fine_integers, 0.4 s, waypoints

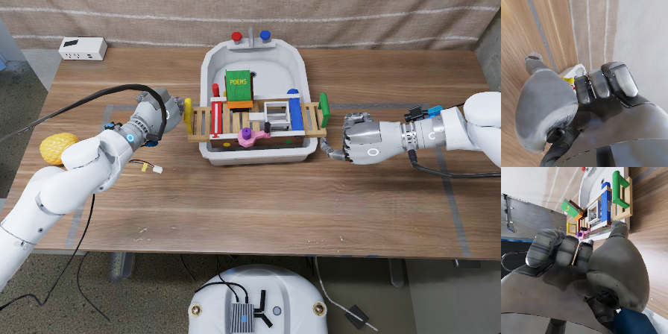R 566 -191 213, 81 33 -48, 35 -93 -4, 57, tips -56 -129 235, -52 -197 236, -20 -142 134, 1 -143 131, 21 -149 123. L 660 247 185, 71 49 -51, 66 -70 26, 84, tips -77 119 219, -79 220 218, -32 149 122, -11 150 120, 9 156 112. Camera 158 9 845, 46 1 -89, -1 -100 -1
56593,-19055,21274,-24978,-4237,-14576,5717,-5603,-12893,23530,-5238,-19707,23563,-1988,-14216,13433,114,-14306,13091,2079,-14853,12343,66039,24654,18455,-23450,-11421,-14781,8435,-7695,11895,21906,-7855,21983,21815,-3168,14906,12228,-1058,15048,11962,904,15643,11243

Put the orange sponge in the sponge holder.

56562,-19118,21237,-24979,-4232,-14556,5961,-5594,-12912,23529,-5229,-19679,23563,-1991,-14222,13425,114,-14307,13090,2079,-14853,12343,65345,33622,16817,-22341,-15224,-11757,8697,-7698,11885,21904,-7855,21983,21815,-3168,14905,12229,-1060,15052,11956,904,15644,11243
